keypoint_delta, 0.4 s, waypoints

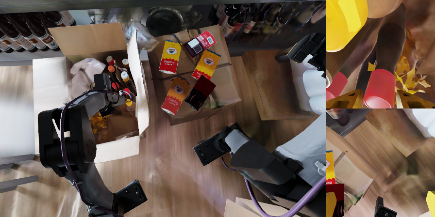R 379 386 201, 26 89 38, 81 1 -58, 93. L -299 778 191, -37 93 8, 40 23 -89, 31. Camera 1026, -1 97 23, 100 1 0

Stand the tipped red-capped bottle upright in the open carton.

R500500500496500503504500498 L501503511492498504495498495
